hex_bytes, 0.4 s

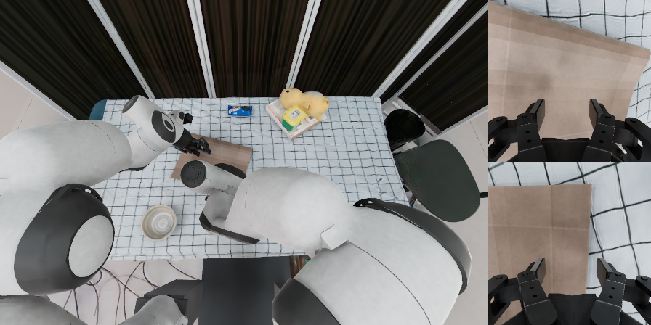R -106 801 232, 6 98 20, -26 21 -94, 58. L -174 777 362, 47 88 -6, 88 -47 -9, 50. Camera 842, 0 93 38, 100 0 0

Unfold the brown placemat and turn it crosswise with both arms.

8057FC8008008008005157FB8077FB800800800696
